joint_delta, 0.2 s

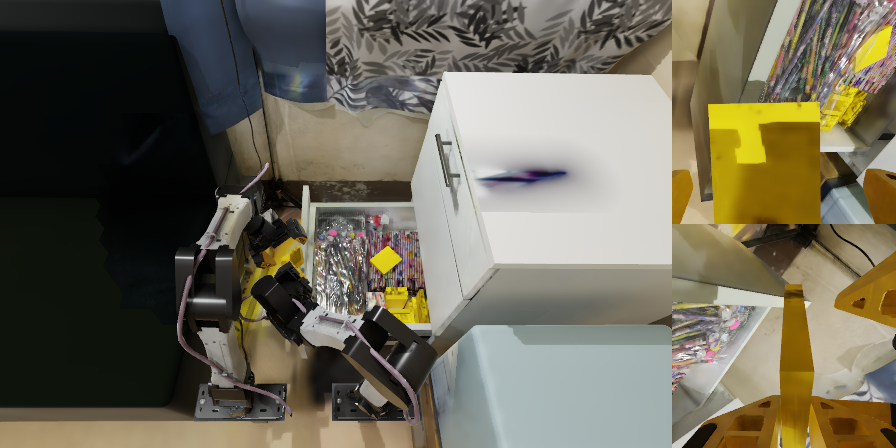R joints 53 85 33 11 44 -96, 298 48 435, 88 3 -47, 36 61 71, 12. L joints -2 110 87 -69 30 -24, 349 67 439, -4 -49 -87, 41 -80 43, 90. Camera -117 -44 1299, 54 -2 -84, 0 -100 2

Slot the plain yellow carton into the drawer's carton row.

R482415447479489503488 L525499541449499527501
